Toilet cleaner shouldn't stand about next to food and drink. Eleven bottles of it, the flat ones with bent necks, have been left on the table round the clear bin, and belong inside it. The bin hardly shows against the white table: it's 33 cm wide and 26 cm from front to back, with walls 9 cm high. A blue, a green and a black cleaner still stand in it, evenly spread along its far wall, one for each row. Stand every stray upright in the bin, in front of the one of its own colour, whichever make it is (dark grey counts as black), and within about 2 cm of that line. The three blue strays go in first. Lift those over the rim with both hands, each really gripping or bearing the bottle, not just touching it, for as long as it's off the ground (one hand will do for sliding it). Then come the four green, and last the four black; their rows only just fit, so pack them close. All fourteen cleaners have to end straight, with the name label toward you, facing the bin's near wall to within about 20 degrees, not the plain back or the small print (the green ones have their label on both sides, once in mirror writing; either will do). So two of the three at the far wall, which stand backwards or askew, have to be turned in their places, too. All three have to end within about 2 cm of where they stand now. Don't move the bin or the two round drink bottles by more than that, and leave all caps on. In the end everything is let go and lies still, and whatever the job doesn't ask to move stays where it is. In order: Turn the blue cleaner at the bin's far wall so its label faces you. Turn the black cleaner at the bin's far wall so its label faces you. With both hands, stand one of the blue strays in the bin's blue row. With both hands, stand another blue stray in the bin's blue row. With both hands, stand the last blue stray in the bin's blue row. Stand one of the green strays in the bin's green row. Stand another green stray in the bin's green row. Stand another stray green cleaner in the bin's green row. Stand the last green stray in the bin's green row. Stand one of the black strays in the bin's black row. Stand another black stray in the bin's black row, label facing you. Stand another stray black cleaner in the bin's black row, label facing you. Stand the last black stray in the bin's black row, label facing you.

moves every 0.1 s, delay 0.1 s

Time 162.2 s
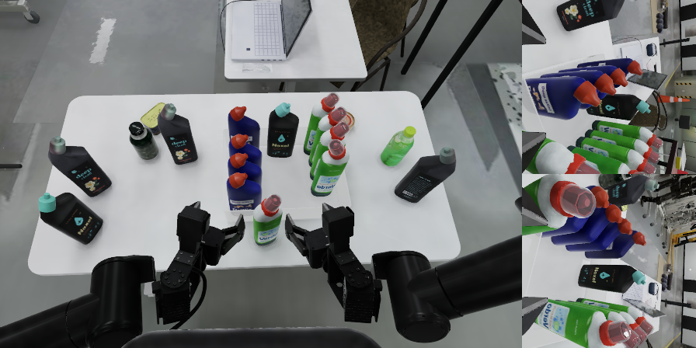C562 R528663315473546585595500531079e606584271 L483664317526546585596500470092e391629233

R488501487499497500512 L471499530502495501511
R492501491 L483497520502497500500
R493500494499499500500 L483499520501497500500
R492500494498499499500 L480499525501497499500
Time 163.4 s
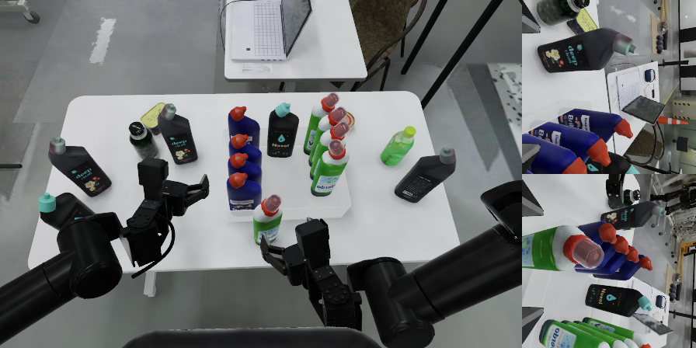C562 R516662306470551580594500535093e599586277 L460666343516545588598500482105e388624237

R483498497498501499500e490507506 L478500533502496500500
R489500496e495507502 L487498522502497500500e506504504
R495500497 L489499520
R499502498 L489501521501498499500
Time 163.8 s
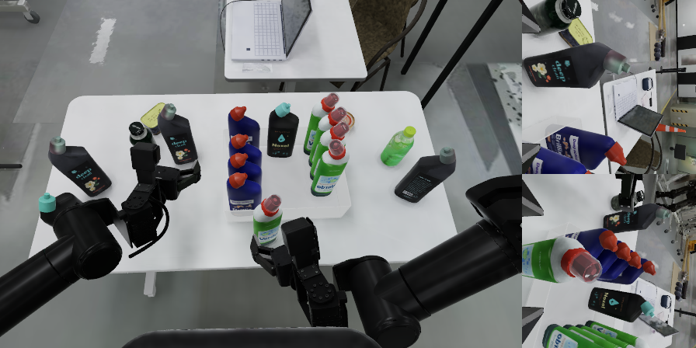C562 R512662305472554580594499534093e596587278 L453667353513544589599500486105e391625240

L486500522501497500500
L491498518
L493498515502498500500
L493498512
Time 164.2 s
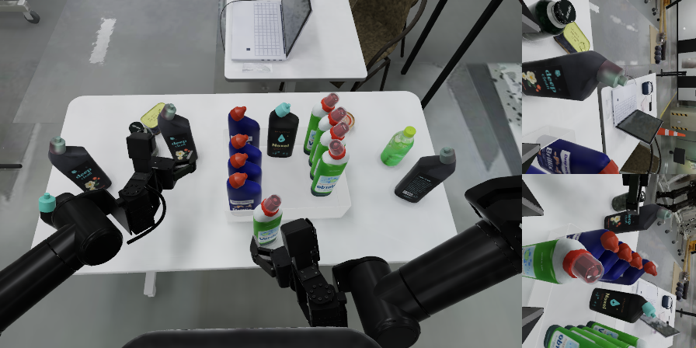C562 R512662305472554579594500534093e596587278 L449668360510544589599500488105e393626242

L496498510
L496497510
L496497509
L496498509501499500500
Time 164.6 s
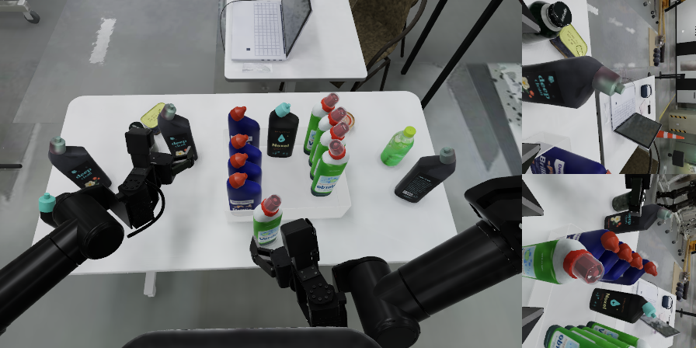C562 R512662305472554579594499534093e596587278 L447669363510543590599500489105e394626244

L496498509
Re504503497 L498497507
Re504503497 L498496504
L499496502
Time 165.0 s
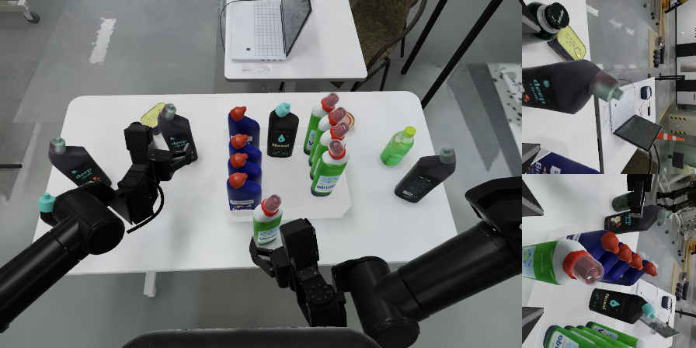C562 R512662305472554579594499534093e596588278 L446670365509543590600500490105e395627245

L499497502
L499497502
L499497502
L500497502
L500498501
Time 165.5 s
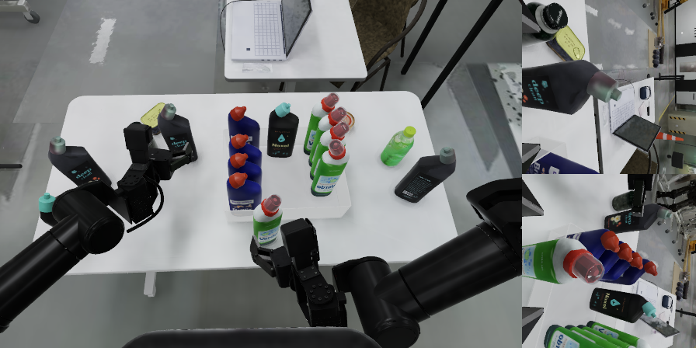C562 R512662305472554579594499534093e597588278 L446669365509543590600500490105e395627245

hold
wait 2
R496506510
R493513520499501500500
R491517526
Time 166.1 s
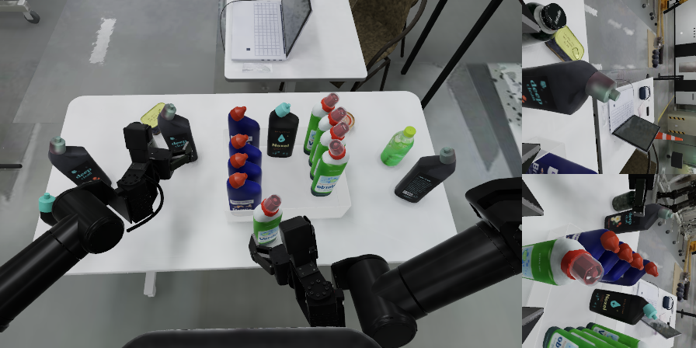C562 R510665309472555579594500533093e595589279 L446669366509543590600500490105e395626245

R490518528
R492516523
R494512519
R496507509501500500460
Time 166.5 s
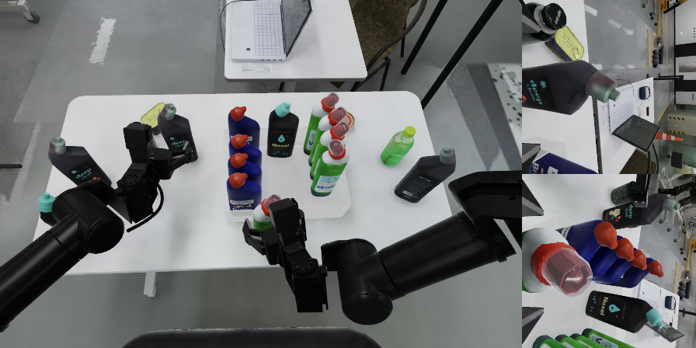C562 R507670317472555579594500533093e591591280 L446669366509543590600500490105e395626245

R498502503501500500460
R500501500500500500460
R500500501500500500460
R500500501500500500460
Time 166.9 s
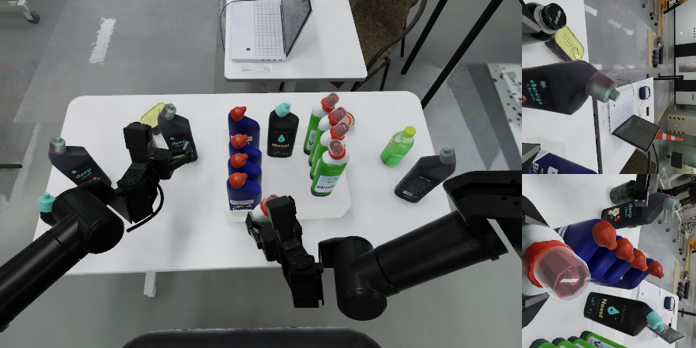C562 R506671319472554579594500533065e590592281 L446669366509543590600500490105e395626245

R500500501500500500460
R500494500
R500487500
R500474501
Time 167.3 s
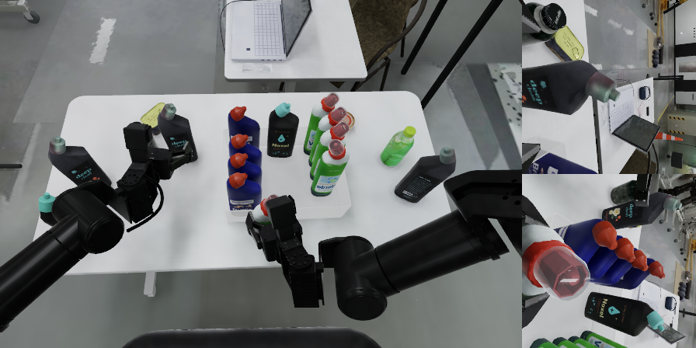C562 R507671318472555579594499533065e590591281 L446669366509542590600500490105e395626245

R500464504
R498455505
R498450505
R498453505
